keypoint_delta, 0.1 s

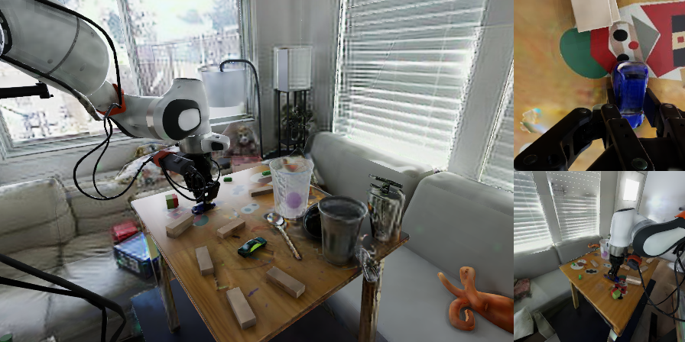R -168 400 715, 0 100 0, -74 0 68, 31. Camera 416, -1 39 92, 100 4 0

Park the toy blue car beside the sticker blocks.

R501500498477500520522500479
